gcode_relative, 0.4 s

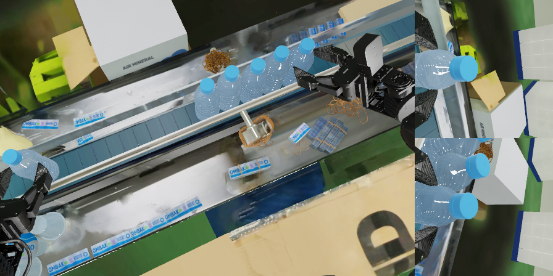R 498 -373 193, 80 25 -54, 29 -96 0, 61. L 547 320 195, 80 -25 -54, -30 -95 -1, 61. Camera 227 24 989, 24 -12 -96, -45 -89 0

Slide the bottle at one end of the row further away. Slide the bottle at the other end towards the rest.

T1 G91 G1 X-1.4 Y-20.2 Z0.1 A0.0 B0.0 C0.0 S44.3
T2 G91 G1 X-4.2 Y-45.0 Z0.7 A0.1 B-0.1 C0.0 S44.4
